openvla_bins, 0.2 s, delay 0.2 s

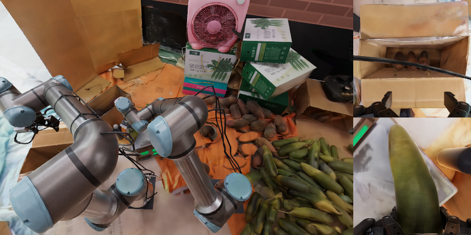R -262 31 1226, 1 31 95, -90 -41 15, 69. L -609 64 886, -2 55 84, -99 10 -9, 88. Camera 1211, 2 -54 -84

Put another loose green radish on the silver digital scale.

130 143 119 112 127 130 99 128 128 128 128 128 128 255
